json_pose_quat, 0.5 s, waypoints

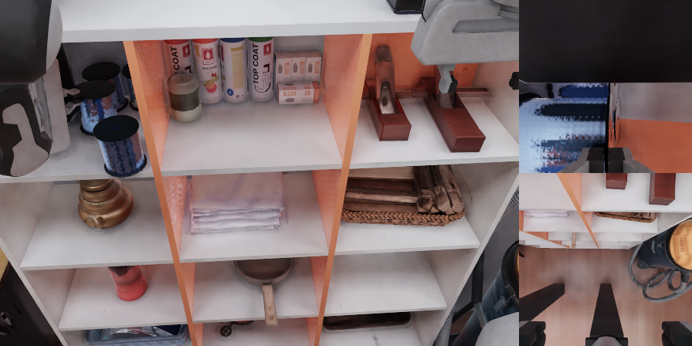R 327 -300 619, 1 -1 -100, 1 -100 1, 78. L 673 355 404, 79 -57 -21, 18 -11 98, 3. Camera -141 10 907, 74 -4 -67, -6 -100 -1
{"right": {"position": [0.327, -0.300, 0.619], "rotation": [0.003, 1.000, 0.006, 0.007], "gripper": 0.078}, "left": {"position": [0.673, 0.355, 0.404], "rotation": [0.562, 0.689, 0.360, 0.283], "gripper": 0.003}}

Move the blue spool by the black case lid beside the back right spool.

{"left": {"position": [0.667, 0.357, 0.415], "rotation": [0.590, 0.660, 0.346, 0.310], "gripper": 0.000}}
